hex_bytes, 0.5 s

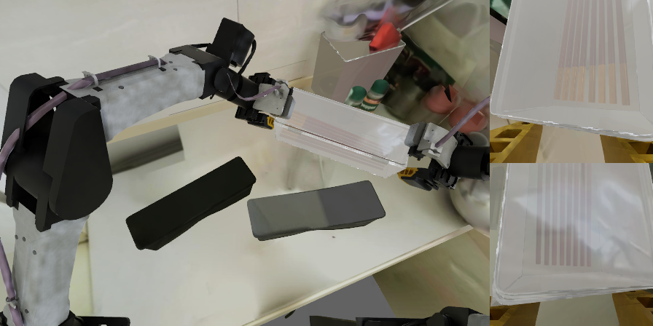R 333 462 272, -44 72 54, 41 -37 83, 57. L 70 458 398, 74 66 13, -31 50 -81, 46. Camera 546, -1 87 49, 100 1 0

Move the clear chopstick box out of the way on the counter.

7F87F78027F67E780567E7F98018007FC7F9805854
